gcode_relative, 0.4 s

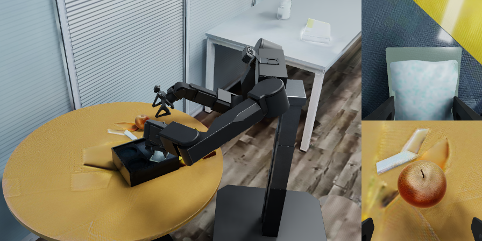R 529 -153 96, 72 26 -65, 34 -94 0, 99. L 450 167 71, -4 -17 -98, -98 19 1, 57. Camera 161 1562 1229, 11 -82 -56, -99 -14 0

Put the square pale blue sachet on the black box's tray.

T2 G91 G1 X-1.0 Y-0.1 Z0.1 A0.0 B0.0 C0.0 S53.2
